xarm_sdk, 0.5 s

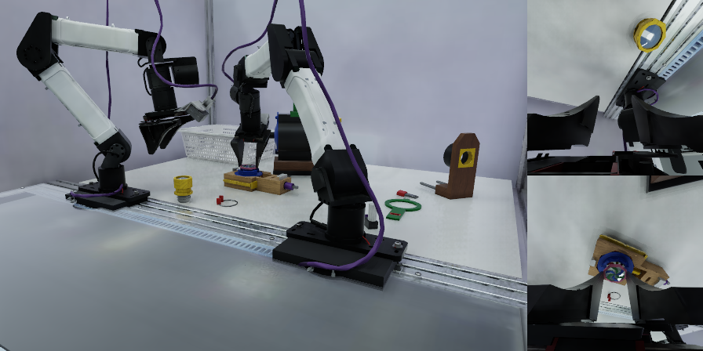R 289 80 70, 25 11 -96, 33 -95 -2, 45. L 97 232 128, 8 -11 -99, -93 -37 -3, 65. Camera -598 -497 284, 83 50 -23, 51 -86 0
right.set_servo_cartesian([289.4, 80.0, 69.6, -178.6, -15.7, 18.6])
right.set_gripper_position(444)
left.set_servo_cartesian([96.8, 232.4, 128.2, -178.3, -7.6, -68.7])
left.set_gripper_position(642)

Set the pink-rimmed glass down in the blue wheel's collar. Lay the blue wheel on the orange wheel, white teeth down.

right.set_servo_cartesian([289.8, 80.5, 59.1, -179.2, -14.8, 18.7])
right.set_gripper_position(4)
left.set_servo_cartesian([96.8, 232.3, 128.2, -178.3, -7.6, -68.7])
left.set_gripper_position(637)
